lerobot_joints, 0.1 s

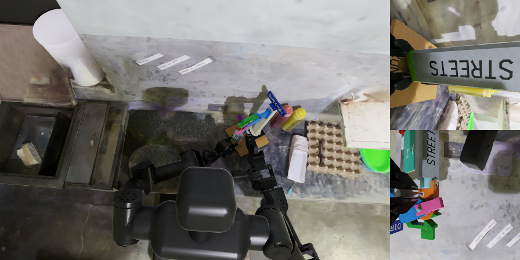R joints 43 -35 0 -141 65 9 4, 387 -205 288, 95 30 -3, 3 1 100, 12. L joints -27 15 -78 -79 38 0 18, 434 -176 77, 65 -71 -29, -73 -68 1, 24. Camera 37 29 1284, 34 2 -94, 8 -100 1
{"right_j1.pos": 42.9, "right_j2.pos": -35.3, "right_j3.pos": 0.1, "right_j4.pos": -141.3, "right_j5.pos": 65.5, "right_j6.pos": 8.9, "right_j7.pos": 4.4, "right_grip.pos": 12, "left_j1.pos": -27.1, "left_j2.pos": 14.6, "left_j3.pos": -77.7, "left_j4.pos": -79.1, "left_j5.pos": 37.8, "left_j6.pos": 0.1, "left_j7.pos": 18.4, "left_grip.pos": 22}

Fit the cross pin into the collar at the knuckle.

{"right_j1.pos": 41.8, "right_j2.pos": -35.5, "right_j3.pos": 0.4, "right_j4.pos": -141.0, "right_j5.pos": 65.2, "right_j6.pos": 8.8, "right_j7.pos": 5.2, "right_grip.pos": 0, "left_j1.pos": -27.1, "left_j2.pos": 14.6, "left_j3.pos": -77.7, "left_j4.pos": -79.1, "left_j5.pos": 37.8, "left_j6.pos": 0.1, "left_j7.pos": 18.4, "left_grip.pos": 0}
